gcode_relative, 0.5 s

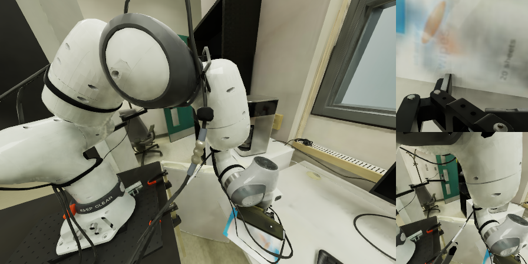R 520 -205 50, 0 0 -100, -61 80 0, 88. Camera 224 -382 642, 34 84 -42, 91 -40 -7

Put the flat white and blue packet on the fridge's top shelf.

G91 G1 X26.3 Y12.5 Z8.7 A-0.1 B-0.2 C-5.5 S87.6
